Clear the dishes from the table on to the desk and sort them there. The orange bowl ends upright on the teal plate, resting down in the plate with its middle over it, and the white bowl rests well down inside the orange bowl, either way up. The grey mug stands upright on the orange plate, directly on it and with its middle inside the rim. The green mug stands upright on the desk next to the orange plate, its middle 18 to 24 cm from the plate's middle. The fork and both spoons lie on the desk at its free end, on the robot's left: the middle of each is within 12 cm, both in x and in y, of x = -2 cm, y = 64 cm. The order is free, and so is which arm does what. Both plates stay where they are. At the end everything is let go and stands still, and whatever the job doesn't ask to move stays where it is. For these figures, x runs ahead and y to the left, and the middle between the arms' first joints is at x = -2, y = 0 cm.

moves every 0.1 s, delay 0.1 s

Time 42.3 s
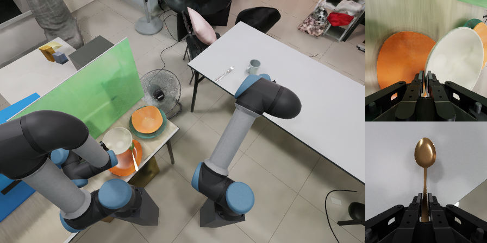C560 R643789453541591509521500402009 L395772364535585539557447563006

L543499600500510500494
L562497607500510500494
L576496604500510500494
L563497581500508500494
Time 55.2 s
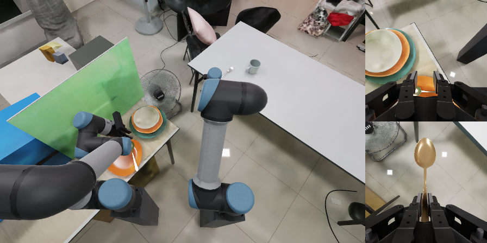C560 R541779457501598519600498507009 L429748373546587518536500407028

R388480452499451505491
R382478442500447506491
R406482451500458505491
R398480440500453506491
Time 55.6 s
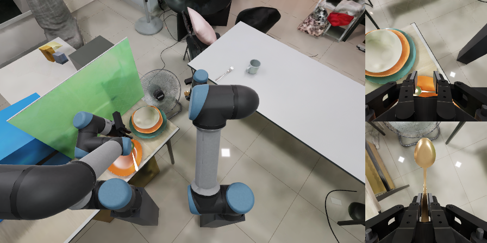C560 R510775445488598515586503551009 L429748373546587518536500407028

R395478430501449506491
R417482442501459505491
R411480431502455506491
R410479423503452508491
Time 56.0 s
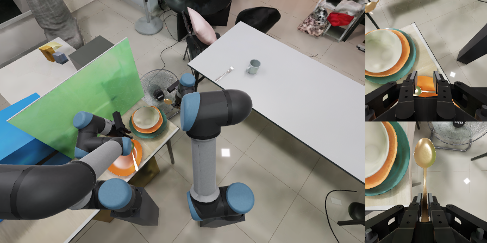C560 R489772433480597510564506576009 L429748373546587518536500407028

R406477412503448509491
R427480428503459508491
R430480424503458508491
R435480422503459508491
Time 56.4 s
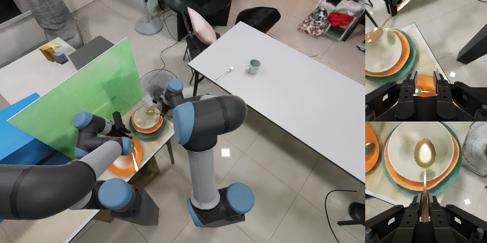C560 R468768416471596502530507595009 L429748373546587518536500407028

R435480417503458509491
R438479414503458510491
R445480417503461510491
R453482424503465509491
